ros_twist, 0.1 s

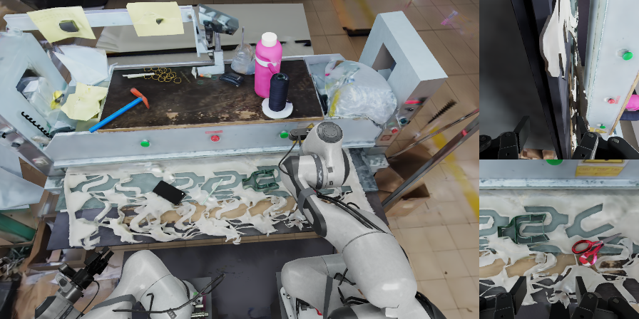R 391 -257 381, 26 0 -97, 0 -100 0, 60. L 227 587 27, 81 -57 -11, 9 -7 99, 58. Camera -133 4 1296, 53 -3 -84, -7 -100 -1

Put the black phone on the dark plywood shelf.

right_twist: {linear: {x: 0.000, y: 0.000, z: 0.000}, angular: {x: 0.00, y: 0.00, z: 0.00}}
right_gripper: {position: 0.060}
left_twist: {linear: {x: 0.021, y: -0.008, z: 0.140}, angular: {x: 0.00, y: 0.00, z: 0.00}}
left_gripper: {position: 0.058}
